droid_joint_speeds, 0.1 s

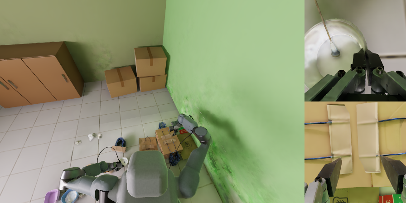R joints 27 54 -100 56 37 9 -60, 553 -288 260, -8 23 -97, 97 23 -2, 58. L joints 32 -25 65 -80 -20 -14 15, 275 270 52, 19 -54 -82, -98 -17 -12, 3. Camera -73 -1 1545, 66 -4 -75, -4 -100 3

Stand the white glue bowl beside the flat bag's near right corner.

[0.00, 0.00, 0.00, 0.00, 0.00, 0.00, 0.00, 0.42, -0.03, 0.08, -0.01, -0.13, 0.00, 0.06, 0.02, 1.00]
